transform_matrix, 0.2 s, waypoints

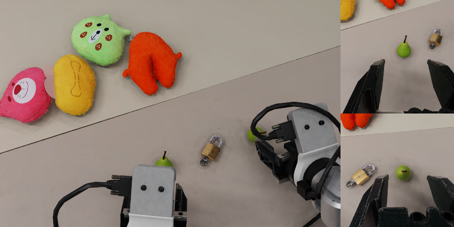R 288 -205 57, 80 2 -60, -3 -100 -7, 45. L 272 -14 87, 74 -35 -57, -43 -90 0, 46. Camera 76 47 682, 44 -18 -88, -38 -93 0
right matrix: 0.595 -0.026 0.803 0.288 -0.074 -0.997 0.023 -0.205 0.800 -0.073 -0.596 0.057; gripper: 0.045
left matrix: 0.514 -0.430 0.742 0.272 -0.245 -0.903 -0.353 -0.014 0.822 -0.001 -0.569 0.087; gripper: 0.046

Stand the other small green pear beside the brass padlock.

right matrix: 0.606 -0.016 0.795 0.272 -0.062 -0.998 0.028 -0.209 0.793 -0.066 -0.606 0.085; gripper: 0.046
left matrix: 0.513 -0.430 0.742 0.272 -0.245 -0.903 -0.354 -0.014 0.822 -0.001 -0.569 0.087
